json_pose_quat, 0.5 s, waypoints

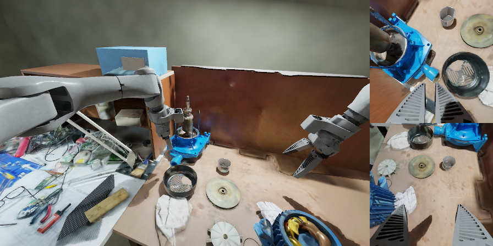R 492 -421 202, 11 40 -91, 96 -27 0, 119. L 645 89 176, 21 -15 -96, -96 -22 -18, 23. Base. Camera 46 22 651, 87 -1 -50, -1 -100 0
{"right": {"position": [0.492, -0.421, 0.202], "rotation": [0.130, -0.777, -0.592, -0.170], "gripper": 0.119}, "left": {"position": [0.645, 0.089, 0.176], "rotation": [0.009, -0.770, 0.624, -0.132], "gripper": 0.023}, "base": [0.000, 0.000, 0.000]}

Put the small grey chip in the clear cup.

{"right": {"rotation": [0.131, -0.777, -0.592, -0.170], "gripper": 0.120}, "left": {"position": [0.568, 0.173, 0.044], "rotation": [-0.002, -0.843, 0.538, -0.001]}, "base": [0.000, 0.000, 0.001]}
